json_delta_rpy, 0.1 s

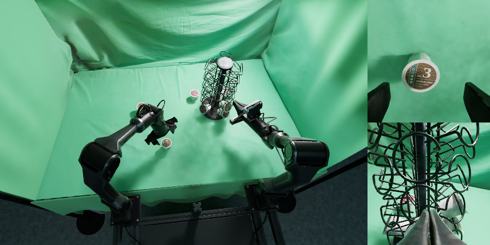R 362 -218 178, 88 45 -16, 45 -89 0, 0. L 268 107 96, 3 -12 -99, 57 -81 12, 74. Camera -163 46 991, 48 -3 -87, -8 -100 -1

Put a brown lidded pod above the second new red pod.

{"left": {"position": {"x": -1.6, "y": 0.7, "z": 0.4}, "rotation": {"roll": 0.2, "pitch": 0.8, "yaw": 0.4}}}
